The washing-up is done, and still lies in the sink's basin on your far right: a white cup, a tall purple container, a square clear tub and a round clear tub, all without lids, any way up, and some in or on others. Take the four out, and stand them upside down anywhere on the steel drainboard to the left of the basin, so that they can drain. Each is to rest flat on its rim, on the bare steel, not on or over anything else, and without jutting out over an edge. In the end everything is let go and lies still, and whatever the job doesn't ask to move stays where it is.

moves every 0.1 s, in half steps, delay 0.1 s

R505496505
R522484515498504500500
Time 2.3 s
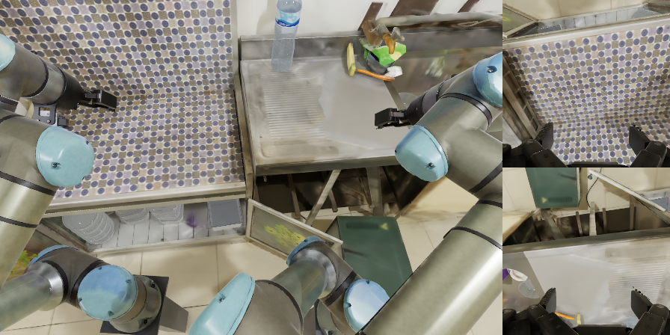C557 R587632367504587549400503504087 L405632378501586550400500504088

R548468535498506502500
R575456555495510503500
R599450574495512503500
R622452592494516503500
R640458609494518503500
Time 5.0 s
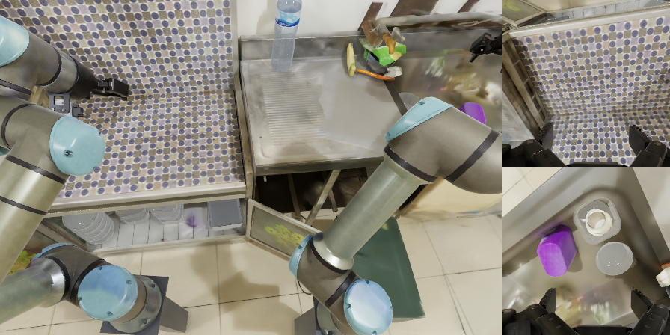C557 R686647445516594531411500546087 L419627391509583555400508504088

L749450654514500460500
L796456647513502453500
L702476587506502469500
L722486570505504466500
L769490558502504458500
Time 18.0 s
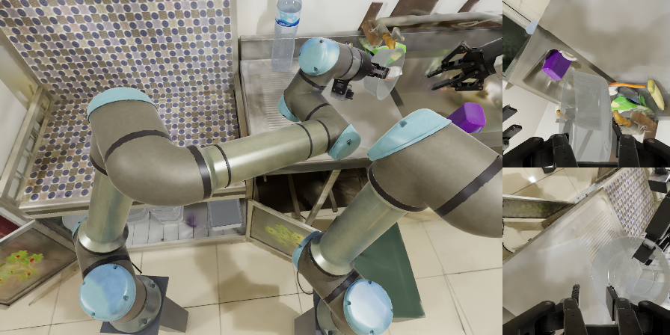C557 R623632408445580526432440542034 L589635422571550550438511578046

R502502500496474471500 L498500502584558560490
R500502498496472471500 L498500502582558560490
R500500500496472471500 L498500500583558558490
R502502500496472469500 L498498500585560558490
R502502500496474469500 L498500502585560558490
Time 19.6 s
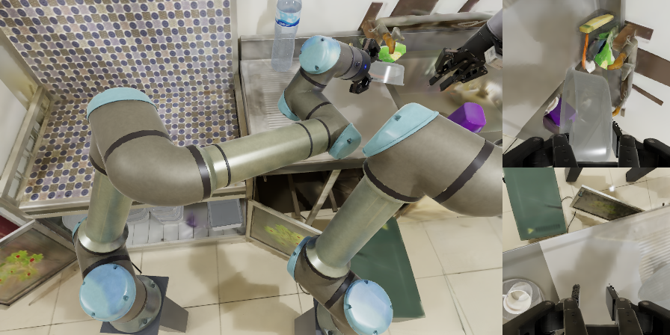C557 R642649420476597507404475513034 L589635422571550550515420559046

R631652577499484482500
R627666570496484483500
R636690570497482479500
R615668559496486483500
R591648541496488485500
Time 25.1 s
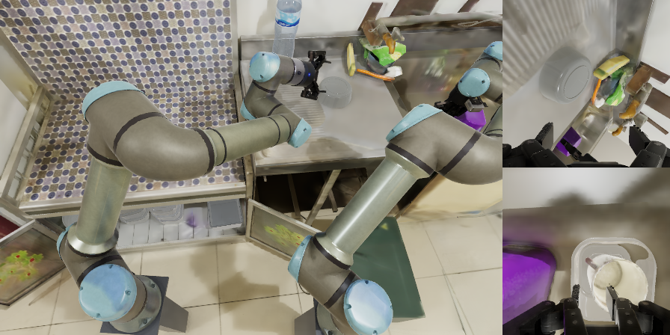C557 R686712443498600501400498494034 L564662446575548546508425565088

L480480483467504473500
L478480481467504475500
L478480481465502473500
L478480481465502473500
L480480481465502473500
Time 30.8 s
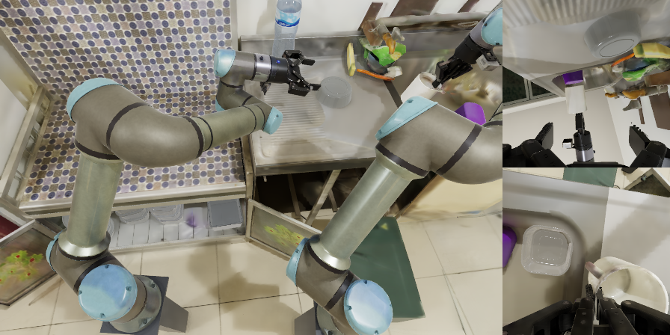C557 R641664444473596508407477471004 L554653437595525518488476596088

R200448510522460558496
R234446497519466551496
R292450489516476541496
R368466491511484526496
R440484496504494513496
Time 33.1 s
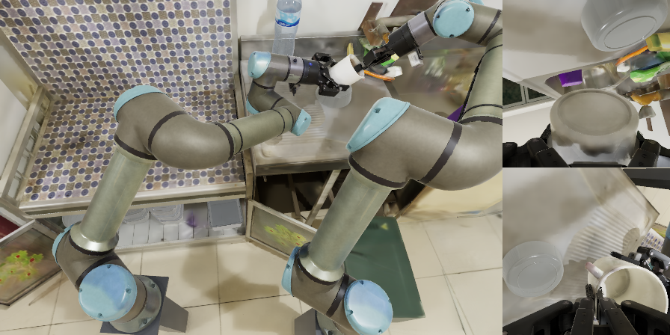C557 R584653444437577510432452444004 L579658442595526518488476596081

L500498500500500500460
hold
hold
R500500498500500500530
R500498498500500500530
R500500498500500500529
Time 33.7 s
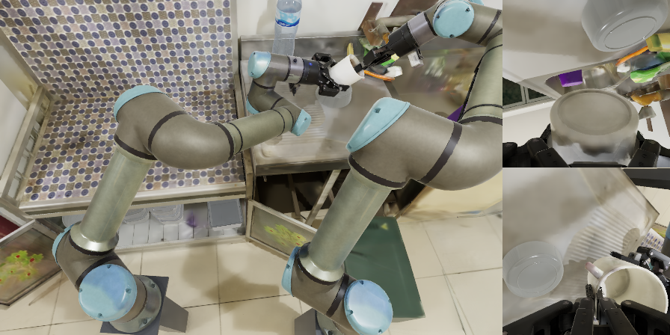C557 R584653444437577510432451444017 L579659442595527518488476596081

R500498498500500500517
R531460494500500500505
R562424491
R591404485
R592414481
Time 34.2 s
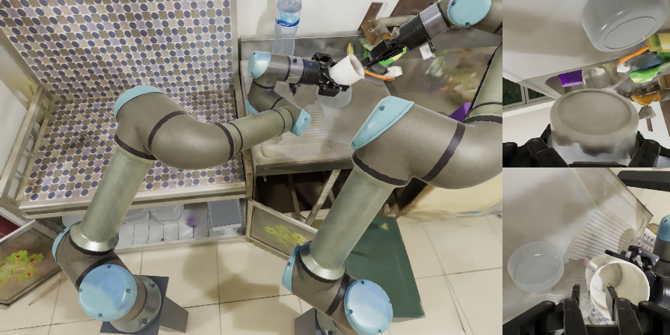C557 R591644443437577510433451444034 L579658442595527518488476596081

R561450486
R527482494
R502504498
hold
hold
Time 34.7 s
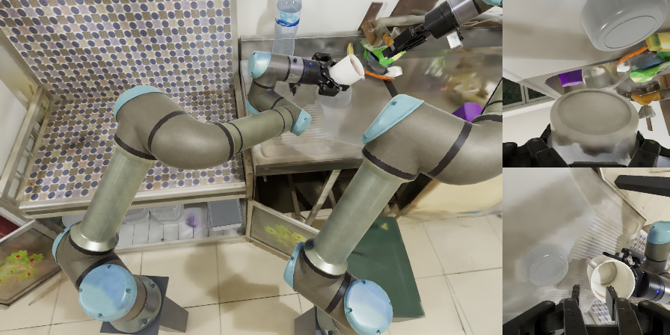C557 R600635440437577510433451445034 L579658442595527518488476596081

hold
L500500500461490492490
L500500500421478485490
L500502500392470481490
L498504502392470481490
L500504500392470481490
L500502500394470479490
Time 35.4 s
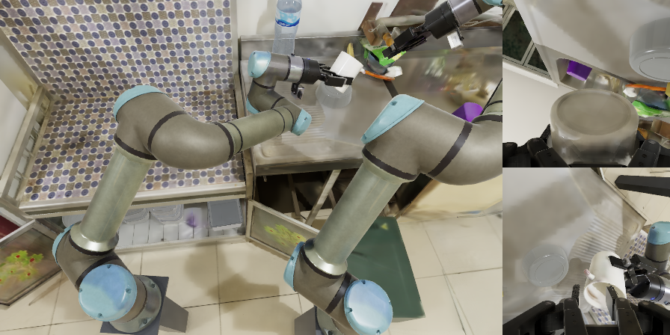C557 R601635440437577510433451445034 L579658442595527518472541587081

L500504500394470481490
L500504500394470479490
L500506500392470481490
L500502500392470479490
L500506498392472481490
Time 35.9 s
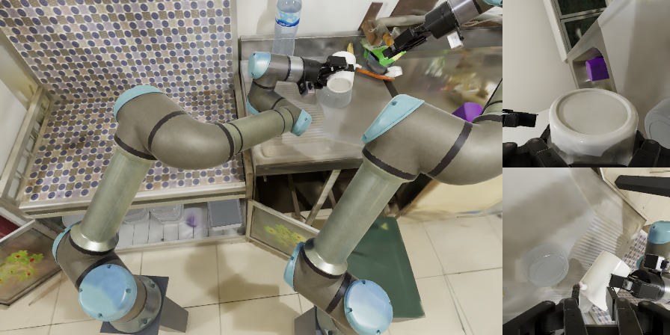C557 R601635440437577510433451445034 L579658442595526518471594517081

L500502498394470481490
L500504498394470481490
L498502500394470481490
L498504500392470479490
L500504500392470479490
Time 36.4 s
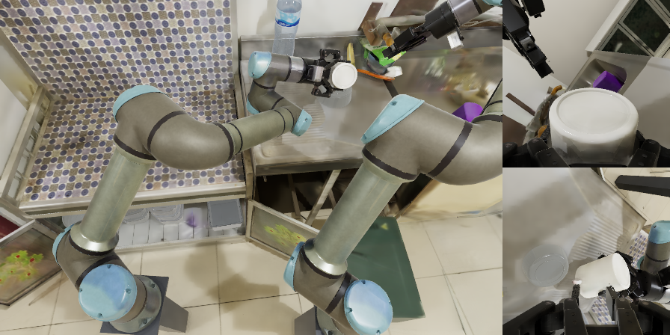C557 R601635440437577510433451445034 L579658442595527518494568427081

L498504502433480487490
L500504502472492496490
L500504500
hold
hold
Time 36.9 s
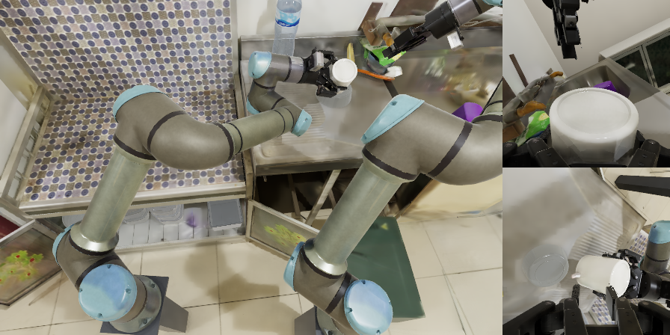C557 R601635440437577510433451445034 L579658442595527518505544411081

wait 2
R510512503503496496500
R537542513508486489500
R575584525513474480500
R612628536514460470500
R640656540517450464500
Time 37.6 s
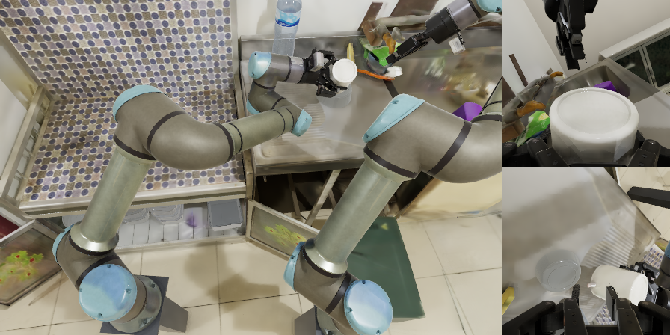C557 R609645443443582507435461435034 L579658442595527518505544411081

R658676542516444460500
R668682538514440460500
R667680534510440461500
R654666524505442464500
R633644517502450470500
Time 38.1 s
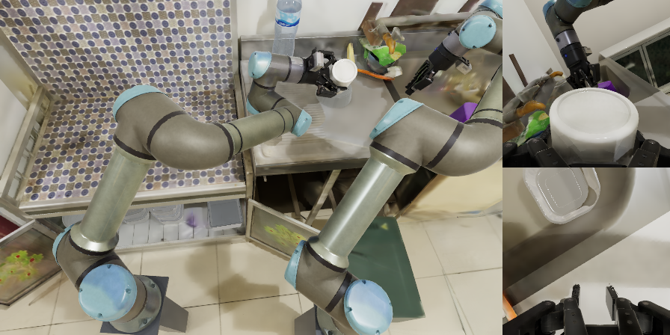C557 R646684452470595497464486408034 L579658442595527518505544410081

R602610510501462478500
R564570507500476486500
R528532502499490494500
R508510501
R498504502
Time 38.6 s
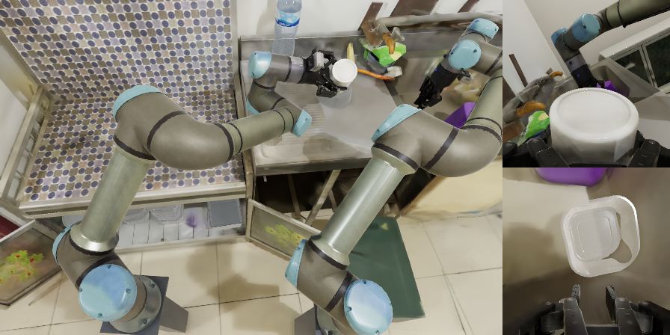C557 R663702453485599492484490402034 L579658442595527518505544410081

R498504502
R498504502
R498504502
R498504502
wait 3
R522538515499486492500
R559610541493460477500
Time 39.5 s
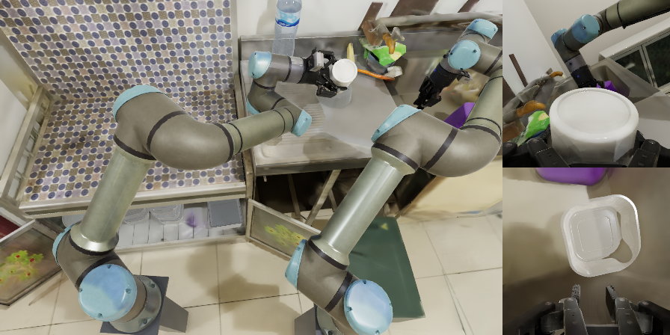C557 R664704454486599492486490402034 L579658442595527518505544410081

R572636549492450471500
R544590530493468481500
R513524508499492494500
hold
hold
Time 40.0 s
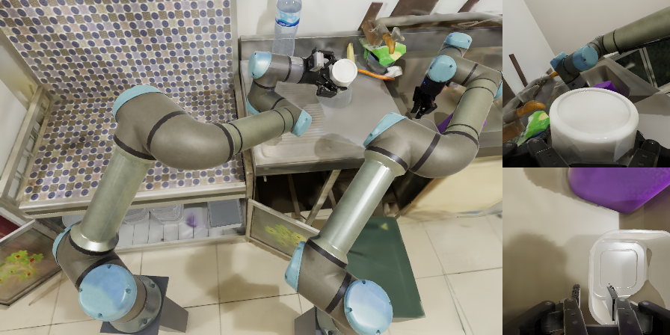C557 R673722460501599487505486401034 L579658442595527518505544410081

R502494500
R502494500
R500496500
hold
hold
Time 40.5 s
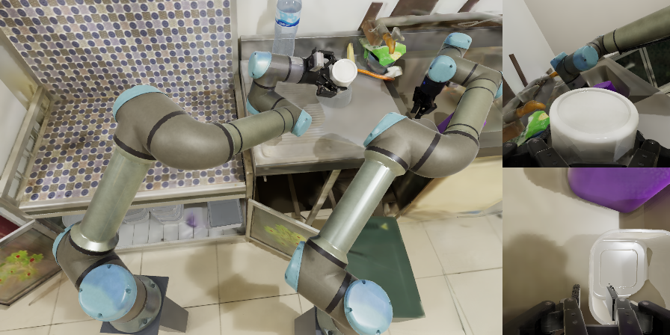C557 R673721460501599487505487401034 L579658442595527518505544410081

hold
hold
L479518517492498499490
L429560557472492498490
L364612602450484497490
L321642620434478497490
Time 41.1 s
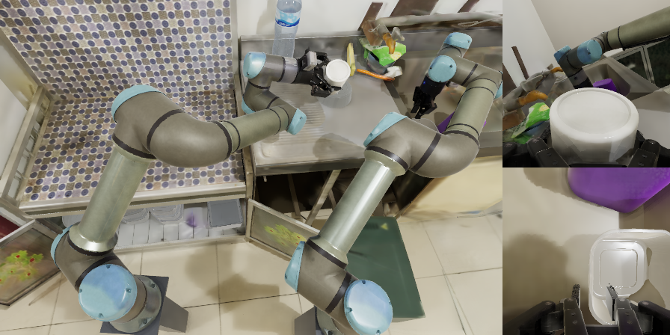C557 R673721460501599487505487401034 L568667450594529518509530405081

L321636606436478495490
L367596570454482496490
L435548533478490497490
L483514508494498499490
hold
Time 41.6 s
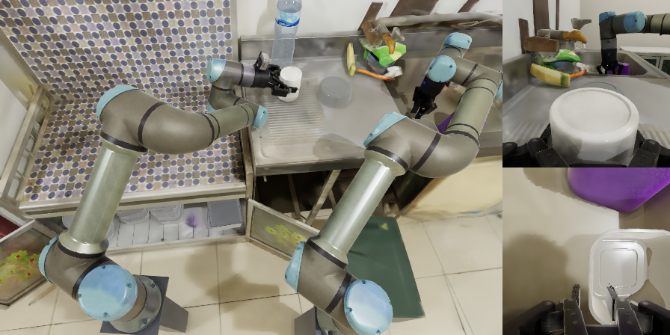C557 R673721460501599487505487401034 L542686465593532519521499402081

hold
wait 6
L500504500
L500506500
L500506500
L500506500
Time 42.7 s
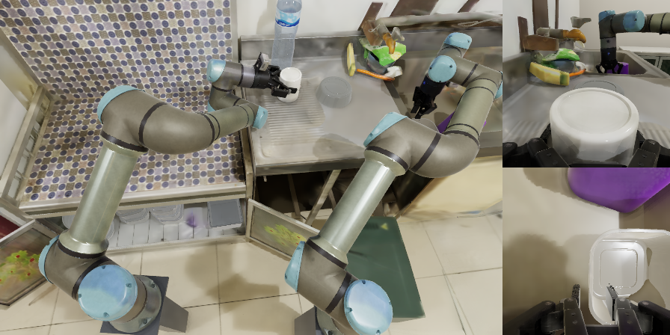C557 R673721460501599487505487401034 L542687465593532519520499402081

L500506500
L500506500
L500506500
L500508500
L500500500
